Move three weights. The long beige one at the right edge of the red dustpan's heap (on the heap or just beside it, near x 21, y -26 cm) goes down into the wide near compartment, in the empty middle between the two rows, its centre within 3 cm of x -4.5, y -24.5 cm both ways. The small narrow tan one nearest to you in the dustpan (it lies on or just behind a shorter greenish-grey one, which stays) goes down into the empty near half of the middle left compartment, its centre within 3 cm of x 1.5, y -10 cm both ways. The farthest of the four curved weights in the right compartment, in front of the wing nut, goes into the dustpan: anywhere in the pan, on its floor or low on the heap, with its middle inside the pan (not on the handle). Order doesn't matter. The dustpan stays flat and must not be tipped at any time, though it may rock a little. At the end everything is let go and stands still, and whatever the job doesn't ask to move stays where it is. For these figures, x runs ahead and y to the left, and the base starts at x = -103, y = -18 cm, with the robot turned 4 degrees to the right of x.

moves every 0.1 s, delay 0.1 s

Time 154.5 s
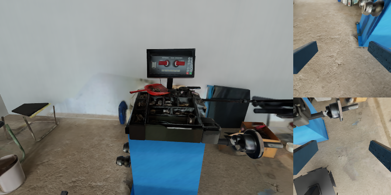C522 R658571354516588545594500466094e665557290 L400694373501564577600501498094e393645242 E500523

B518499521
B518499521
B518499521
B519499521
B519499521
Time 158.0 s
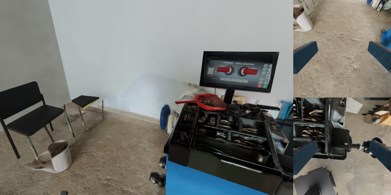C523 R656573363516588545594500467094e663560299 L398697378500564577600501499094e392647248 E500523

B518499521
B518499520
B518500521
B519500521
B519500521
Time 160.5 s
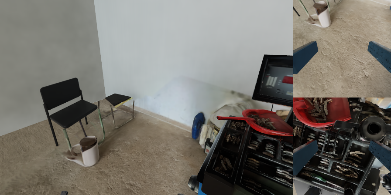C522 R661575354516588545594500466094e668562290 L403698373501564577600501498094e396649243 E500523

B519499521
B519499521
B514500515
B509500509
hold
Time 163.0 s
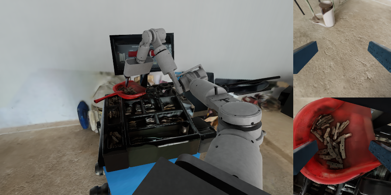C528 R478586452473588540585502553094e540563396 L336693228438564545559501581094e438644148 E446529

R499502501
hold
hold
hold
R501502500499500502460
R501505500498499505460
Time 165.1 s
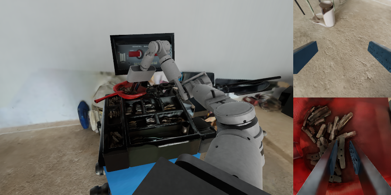C528 R478596454463586535582513555021e548572397 L336693228438564545559501581094e438644148 E446529

R500500500500500500479
R500500500500500500490
R500500500500500500493
R500499500500500500493
R500500500500500500493
R500490500
R500480500
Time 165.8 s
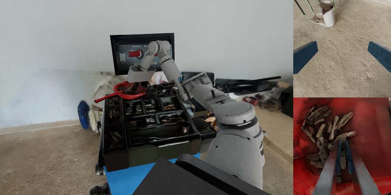C528 R478596454463587534582513555008e547570396 L336693228438564545559501581094e438644148 E446529

R501474494498496495493
R502471487495492490493
R502470485494492489493
R501469485495491489493
R500481491497495494493
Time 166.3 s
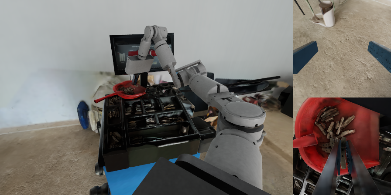C528 R479582449473593524577506564008e538555395 L336693228438564545559501581094e438644148 E446529

R499491498
hold
hold
hold
R500498500501500500493e502501501
R498493500503501502493e505502502
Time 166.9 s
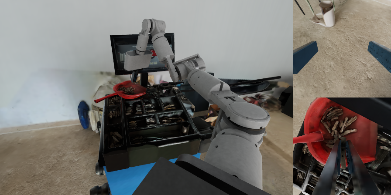C528 R479579447475594523575504566008e535548393 L336693228438564545559501581094e438644148 E446529

R495488499505503504493e509503503
R493485496507503505493e514503504
R491485489507502505493e517503504
R490489480507501504493e520503504
R491498470506499503493e523505504
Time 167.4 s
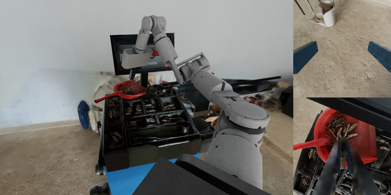C528 R476573443470589534578503562008e541550395 L336693228438564545559501581094e438644148 E446529

R494509460503497502493e525506504
R499521451500495500493e526505503
R507531445498495497493e526505502
R515539442496496495493e525504501
R522543441494496493493e524504500
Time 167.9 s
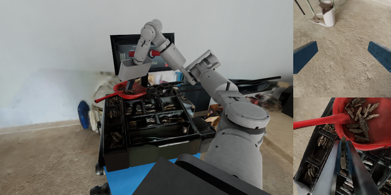C528 R477584415468589533574502567008e555552397 L335693228438564545559501581094e438644148 E446529

R527541446493496492493e521503500
R527536454493497493493e518503500
R524527467495498494493e514502499
R516516480497499496493e508501500
R506505493e503501500
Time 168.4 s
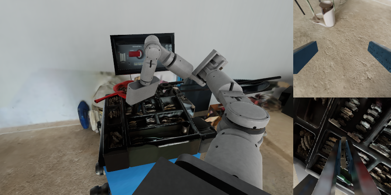C528 R489600395477595523572500570008e563554397 L335693228438564545559501581094e438644148 E446529

hold
hold
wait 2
R500504500
R502509500
R502510500
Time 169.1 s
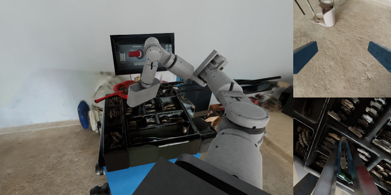C528 R490603393478595522571501570008e565554397 L335693228438564545559501581094e438644148 E446529

R502510500
R501510500501500500493
R501510500e509497499
R501511500e509496498
R501511500
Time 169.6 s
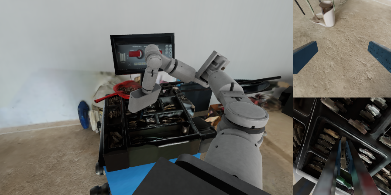C528 R491609393479595523571500570008e567555397 L335693228438564545559501581094e438644148 E446529

R500510500
R500509500
R500507500
R500505500
R500503500e506494499
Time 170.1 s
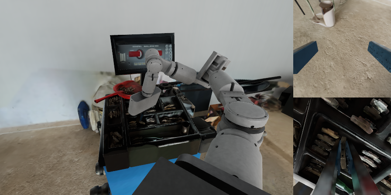C528 R490612393478595523571500570008e569556396 L335693228438564545559501581094e438644148 E446529

R500502500e506492499
R500501501500500500514
R500500501500500501510
hold
hold
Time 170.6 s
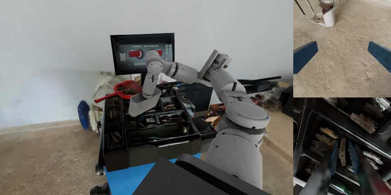C528 R491614394477595523572500570018e570554396 L335693228438564545559501581094e438644148 E446529

hold
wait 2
R500482500
R500465499
R504466503501493499538
R509472507501486498538
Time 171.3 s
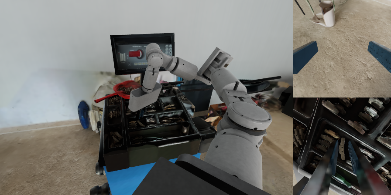C528 R491605394477595522570500572023e569551396 L335693228438564545559501581094e438644148 E446529

R510473508501485498528
R510474508501486498514
R506486504501493499500
R501497501
hold
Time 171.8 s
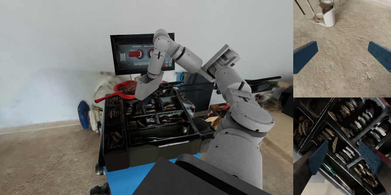C528 R495593397476595519553496585056e572548395 L335693228438564545559501581094e438644148 E446529

Re504497499
Re504497499
hold
hold
R501500501e503499499
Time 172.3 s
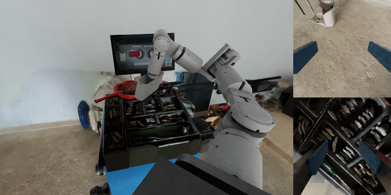C528 R495594397476595519553496585056e573547395 L335693228438564545559501581094e438644148 E446529

R502500503500498500500e504500499
R503500505500496499500e505502499
R506501507500495499500e506502499
R508500510500494499500e508503499
R510500512500493498500e508503499
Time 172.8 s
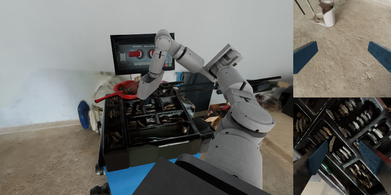C528 R497593400475595518546495589056e575548395 L335693228438564545559501581094e438644148 E446529

R511501514500492498500e508503499
R513501515500491498500e510503498
R515501516501490497500e511503498
R517501517501489497500e511503497
R519502518500489498500e513504497
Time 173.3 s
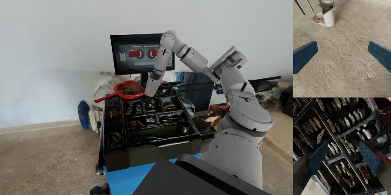C528 R503594407477596514529493595056e580550394 L335693228438564545559501581094e438644148 E446529

R520502518500488498500e514504496
R521502518500488498500e513503496
R523502517500488498500e514503496
R524502517501488498500e514503495
R524502516501488499500e514503495
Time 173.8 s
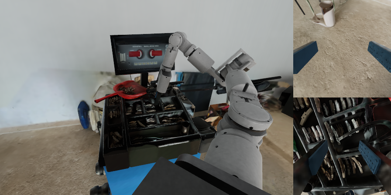C528 R516595418478597510502491600056e587552392 L335693228438564545559501581094e438644148 E446529

R525503515500488499500e514503495
R525503514500488499500e512502495
R523502512501489500500e512502495
R523502511501490500500e511501495
R522502509500490499500e510500495
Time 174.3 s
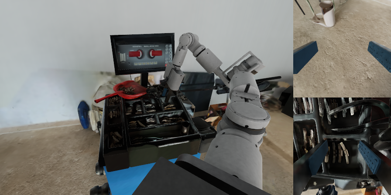C528 R528596425477597506478489597056e594553389 L335693228438564545559501581094e438644148 E446529

R520501508500491499500e508500496
R518501507501492500500e508501496
R515501506501494501500e508501496
R512501504500495500500e506500497
R509502503500496500500e503500498
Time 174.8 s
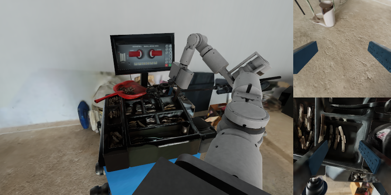C528 R537597428477597504465488593056e598553388 L335693228438564545559501581094e438644148 E446529

R505500502e503500499
R502501500e501500500
hold
hold
hold
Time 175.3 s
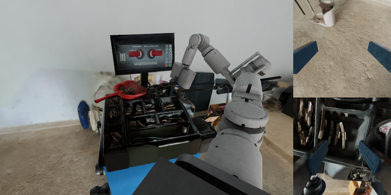C528 R539597429477597503463488592056e599554387 L335693228438564545559501581094e438644148 E446529

hold
R502504503500501499461
R503509505501502497461
R502510505501502497472
R502510505501502498485
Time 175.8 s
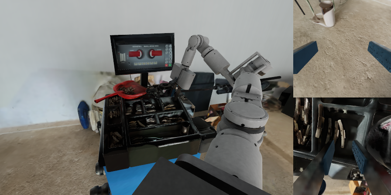C528 R539599430479598504464488593027e599554387 L335693228438564545559501581094e438644148 E446529

R503511504501502498495
R502511504
R502510503
R501510502
R501511501
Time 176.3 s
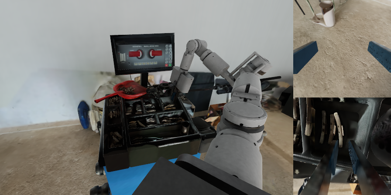C528 R540605433481598506466488593018e600554386 L335693228438564545559501581094e438644148 E446529

R500511500
R500510500
R501510500
R501508500
R500505500
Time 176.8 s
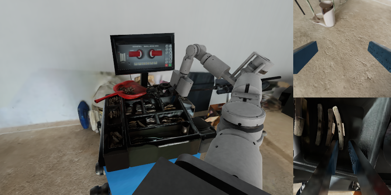C528 R540610433481598506466488593018e602555385 L335693228438564545559501581094e438644148 E446529

R500503500
R500502500
R500501500500501499482
R500500500500501499482
R500500500500500500493
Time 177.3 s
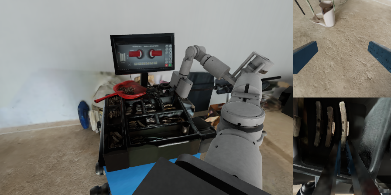C528 R540611433482598506467488594007e602555385 L335693228438564545559501581094e438644148 E446529

R500500500500500500494
R500500500500500500494
R500500500500500500494
R500480500
R500460500
R492459498500507501494
R484464496500513502494
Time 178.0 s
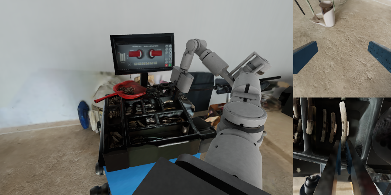C528 R540600432482598506472489595007e597553388 L335693228438564545559501581094e438644148 E446529

R482465496501514502494
R483465496501515501494
R483465496501515502494
R482465496501514502494
R489480497500507501494
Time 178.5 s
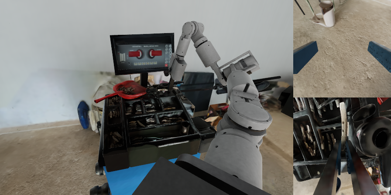C528 R531583430482598512498487599007e587550392 L335693228438564545559501581094e438644148 E446529

R496496500
hold
hold
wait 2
R497499503500502500494e496499501
R488497512501509501494e487499504
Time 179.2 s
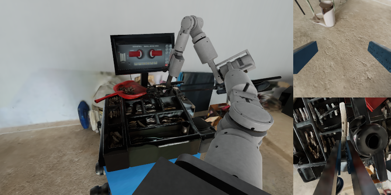C528 R529579430481597513502487599007e581549394 L335693228438564545559501581094e438644148 E446529

R476496522502517502494e475499507
R466497528502523503494e464499508
R460499530502527504494e456501507
R456503530502530505494e451503506
R456508526500531505494e449504503
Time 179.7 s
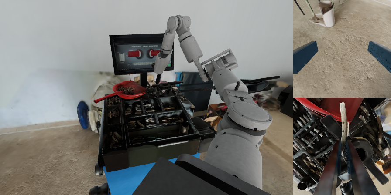C528 R513578443484596523543486589007e565548396 L336693228438564545559501581094e438644148 E446529

R459513519499529504494e449505499
R463516513499526502494e452506497
R468516508499522501494e459505495
R476515503499517501494e470505495
R487510501500509500494e483504497
